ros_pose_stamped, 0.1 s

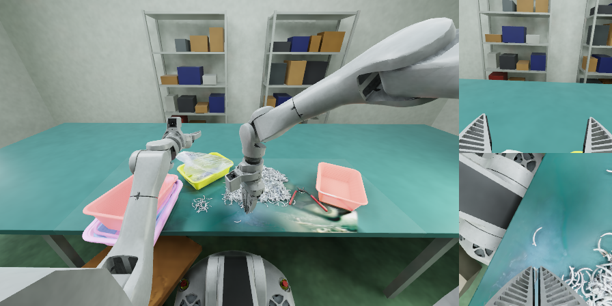R 236 -49 46, 0 1 -100, 89 46 0, 5. L 517 232 260, 98 1 -22, 1 -100 0, 118. Base. Camera -238 26 586, 87 0 -50, 0 -100 0
right_pose: {position: {x: 0.2356, y: -0.0493, z: 0.0459}, orientation: {x: -0.519, y: -0.855, z: -0.002, w: 0.003}}
right_gripper: {position: 0.0053}
left_pose: {position: {x: 0.5174, y: 0.2321, z: 0.2599}, orientation: {x: -0.780, y: -0.003, z: -0.626, w: 0.001}}
left_gripper: {position: 0.1185}
base: {forward: 0.0000, left: 0.0000, turn_left: 0.000}

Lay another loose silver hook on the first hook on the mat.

right_pose: {position: {x: 0.2282, y: -0.0366, z: 0.0427}, orientation: {x: -0.547, y: -0.837, z: 0.000, w: 0.001}}
right_gripper: {position: 0.0014}
left_pose: {position: {x: 0.5174, y: 0.2321, z: 0.2598}, orientation: {x: -0.780, y: -0.003, z: -0.626, w: 0.001}}
left_gripper: {position: 0.1183}
